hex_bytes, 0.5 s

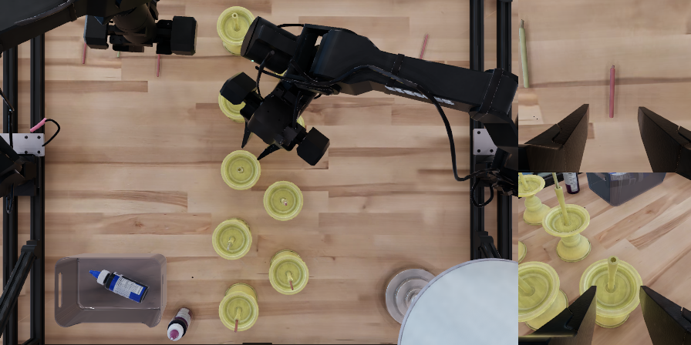R -9 710 44, -49 60 -63, -79 1 62, 29. L -205 794 234, -2 99 -10, 100 1 -7, 33. Camera 852, 0 100 0, 100 0 0

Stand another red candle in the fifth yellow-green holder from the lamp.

80F7F28EC800800800AEE80280A8E18197F77E7BEE
